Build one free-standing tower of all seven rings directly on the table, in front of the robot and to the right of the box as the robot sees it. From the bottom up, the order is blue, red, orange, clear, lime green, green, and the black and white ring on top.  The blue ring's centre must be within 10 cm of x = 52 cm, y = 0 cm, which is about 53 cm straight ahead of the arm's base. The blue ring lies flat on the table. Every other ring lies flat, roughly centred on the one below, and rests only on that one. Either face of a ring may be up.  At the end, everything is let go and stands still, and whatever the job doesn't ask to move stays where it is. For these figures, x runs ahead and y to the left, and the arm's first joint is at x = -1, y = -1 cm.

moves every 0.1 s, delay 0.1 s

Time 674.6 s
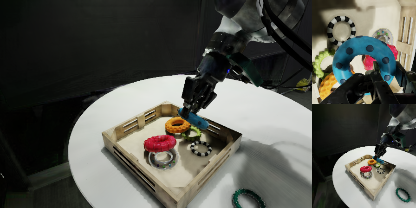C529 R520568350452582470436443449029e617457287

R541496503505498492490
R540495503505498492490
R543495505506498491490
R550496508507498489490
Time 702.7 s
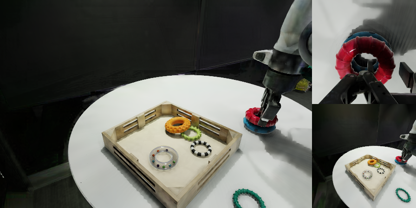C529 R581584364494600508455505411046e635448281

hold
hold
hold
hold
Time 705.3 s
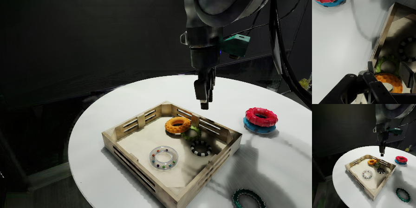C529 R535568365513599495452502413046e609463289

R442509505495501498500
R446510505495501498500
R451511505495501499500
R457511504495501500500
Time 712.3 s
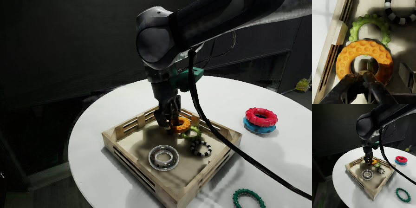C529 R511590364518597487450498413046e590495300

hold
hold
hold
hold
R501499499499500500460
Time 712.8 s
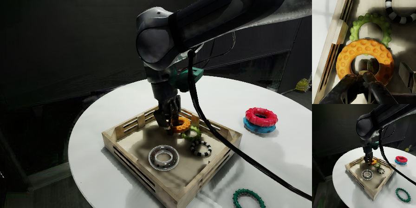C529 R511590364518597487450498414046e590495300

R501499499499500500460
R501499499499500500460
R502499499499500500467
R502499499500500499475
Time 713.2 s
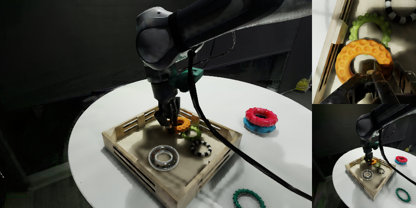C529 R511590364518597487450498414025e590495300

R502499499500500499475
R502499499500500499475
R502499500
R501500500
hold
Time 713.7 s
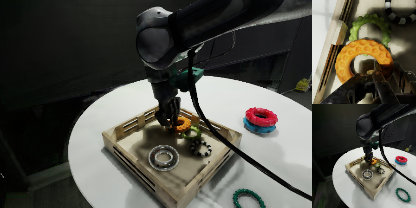C529 R511590364518597487450498414025e590495300

hold
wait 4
R500491501
R500481501
R504461501501500501490
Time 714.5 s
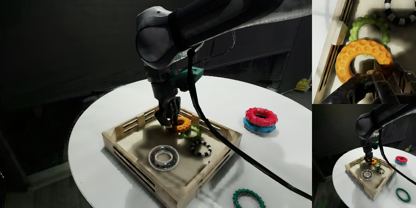C529 R511590364519597486450497414025e590495300

R508444501502500502490
R527438499503500504490
R545439497503500504490
R559457493502499504490
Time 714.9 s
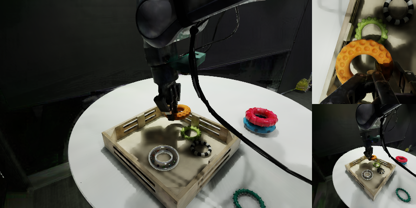C529 R512576366516598489450499414025e593489298

R564476490502499504490
R565491486502499504490
R550500484501499504490
R549503483502498504490
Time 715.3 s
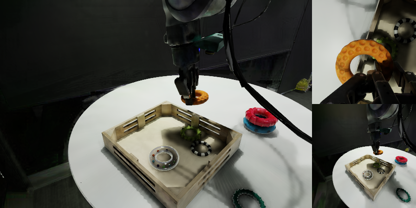C529 R526567368514599491449499414025e602472294

R549502485503498505490
R555501486503498505490
R545499486502499504490
R547498486502499505490
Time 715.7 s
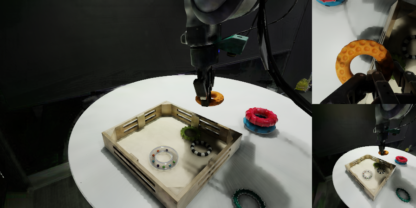C529 R538568367511599492449499414025e610463290

R548498487503498505490
R553499487504498506490
R542499487503498505490
R544499486503498505490
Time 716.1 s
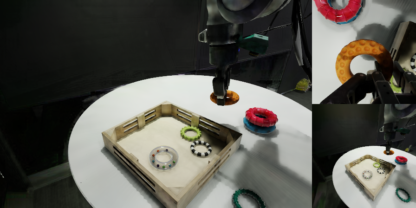C529 R550568368509599494449499414025e618457287

R546499486503498505490
R551500487504498506490
R541499487503498505490
R541501486503498505490
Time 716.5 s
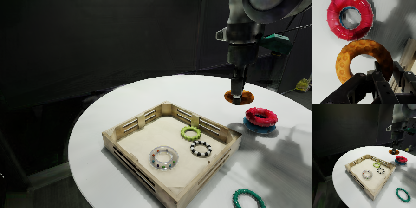C529 R562568368506600495449499414025e625452284

R538503485504498505490
R537505486504498505490
R535505486504498505490
R530504487503498504490
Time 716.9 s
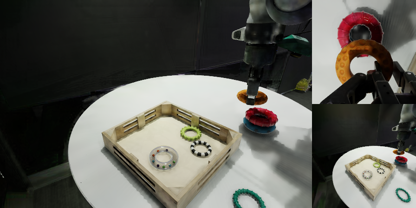C529 R572569368504600497449500414025e632449282

R523506487503498504490
R516507487502498503490
R512509488502498503490
R510509489502498503490
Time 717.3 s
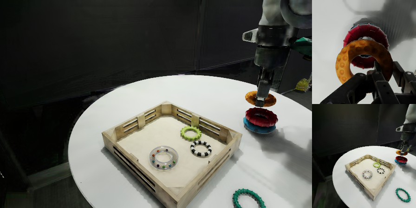C529 R578570367502600498449499414025e635448280

R510509490502498503490
R510509490502498503490
R510509490502499503490
R507507491502499503490
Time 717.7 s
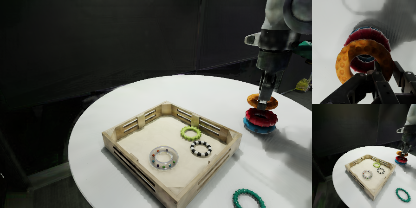C529 R580573367502600498449500414025e635448281

R505504491502499503490
R504502491502499502490
R503502491502498502490
R503502491502498502490
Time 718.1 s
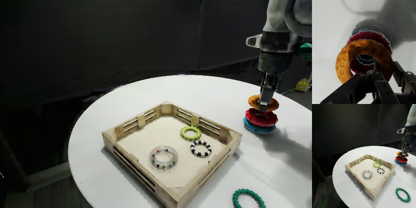C529 R581574367502600498449500414025e636448281

R503502491502499502490
R504501490
R504500491
R502499493
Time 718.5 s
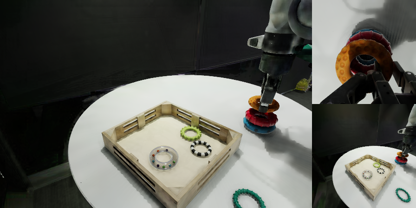C529 R581574366501600500450500414025e636447280

R501499495
hold
hold
R499501502
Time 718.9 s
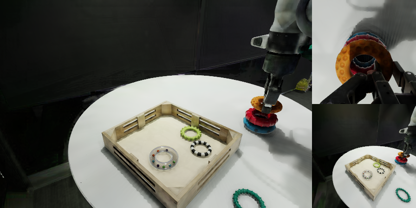C529 R582574364500600500450500413025e638447278

R499502502
R499501503
R499501503
R499501503
R499501503
R499501503
R499501503
R499501503
R499501503
R499501502
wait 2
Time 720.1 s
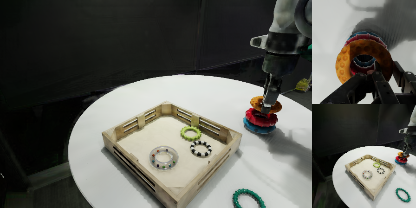C529 R581574364500600500450500413025e638447279

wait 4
R500503499
R499506499
R499509499
R499510500
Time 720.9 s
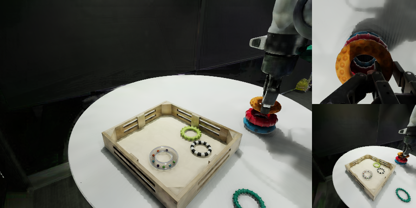C529 R581575364501600500450500413025e637447279

R498511500
R499511500
R498508500
R499505499
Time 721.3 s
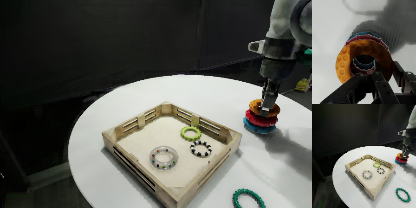C529 R581577364502600500450501413025e636448280

R498502499
R498501499
R498501499
R498501499
R499501498
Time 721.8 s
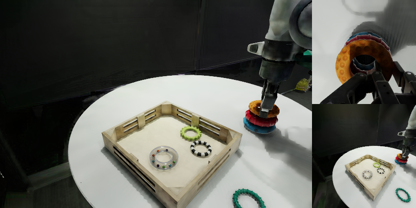C529 R581578365502600500450501413025e635448281

R499501498
R500501498
R500501498
R501501498
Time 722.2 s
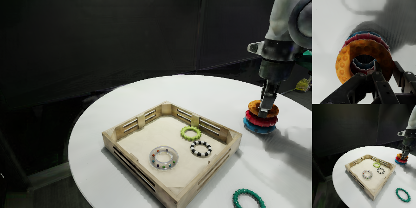C529 R581578365501600500449501414025e635448281

R501501498
hold
hold
hold
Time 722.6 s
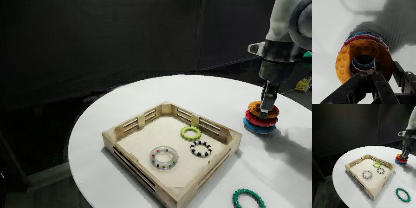C529 R581578364501600500449500414025e635448281

hold
hold
R500499500500499501518
R500499500500499501518
R501499500500499500518
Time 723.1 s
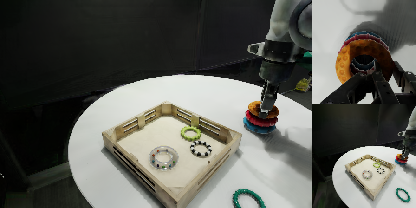C529 R581578364500600500450500413028e635448281

R501499499500500500511
hold
hold
hold
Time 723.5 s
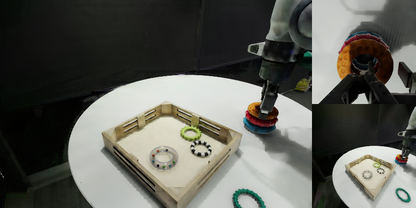C529 R581578364500600500450500413043e635448281

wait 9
R500488501
R500476501
R487471497
R475469492
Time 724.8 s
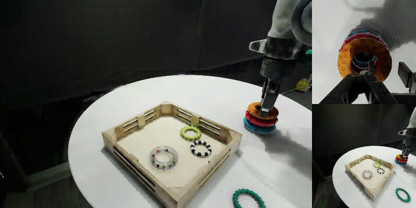C529 R580576364499600501451500413043e637447279

R469473491
R462483490499500497500
R459492490499501497500
R456499491499501496500
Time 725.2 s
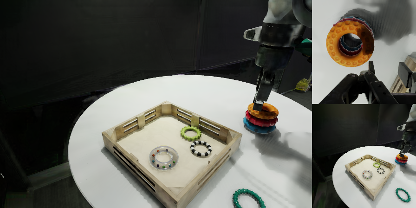C529 R571568361497600501451499413043e638446277

R468503496499501496500
R465506497499501496500
R462506497498502496500
R455506495498502496500
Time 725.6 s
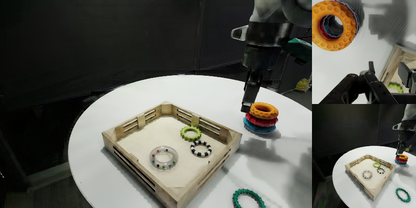C529 R561567357497600501452500412043e634447277

R464505497498502496500
R461506496498502497500
R459506496498502497500
R453506494498502497500
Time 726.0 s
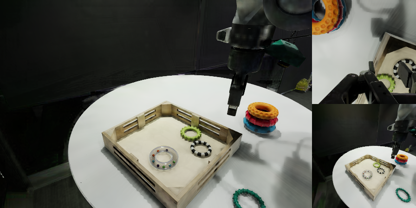C529 R550567354498600502452500412043e629449278

R462506495498502497500
R459506494498502497500
R457507494498502497500
R451506493498502497500
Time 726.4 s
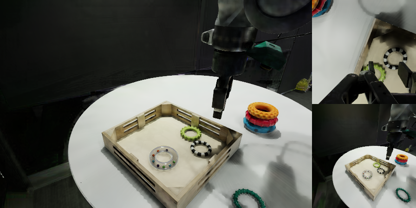C529 R540568352498600502452500412043e624451280

R461507495498502497500
R459508494498502497500
R457508494498502497500
R451507492498502498500
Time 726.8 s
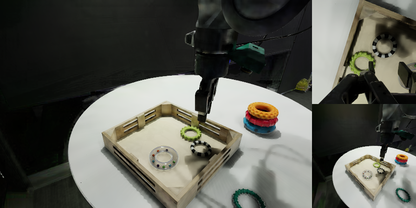C529 R529568349498600502452501412043e618454281

R461507494498502498500
R461511494498502497500
R464513494498502497500
R463514494498502497500
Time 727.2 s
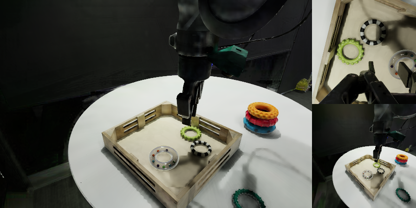C529 R518568346497600502452500412043e612458282

R465514494498502497500
R470513496498502497500
R477515498498502497500
R483516499498502497500
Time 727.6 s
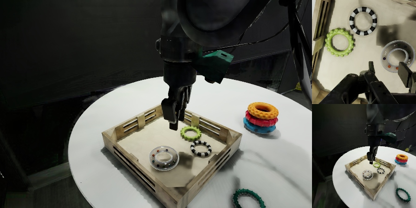C529 R510570344498600501452500412043e607462283

R487517499498502497500
R489516499499502497500
R489516498499502498500
R489515498
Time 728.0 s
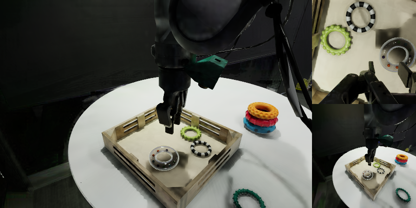C529 R508573344498600501451500413043e605464284

R489515498
R489513499
R489511500
R490509501
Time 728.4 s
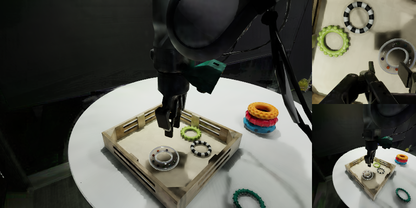C529 R508575344499600500451500413043e604465284

R490508501
R490507501
R490508500
R492507500
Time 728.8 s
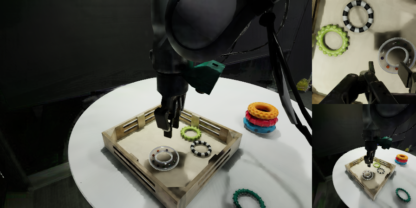C529 R507576344499600500451500413043e603466284

R495506501
R498503501
hold
R503498501
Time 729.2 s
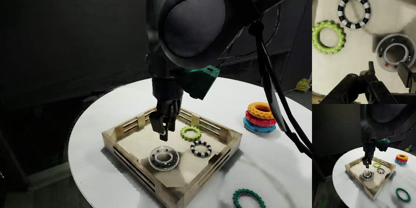C529 R505578344499600500450500413043e601468285

R504497500
R504497499
R503498498
R502498498
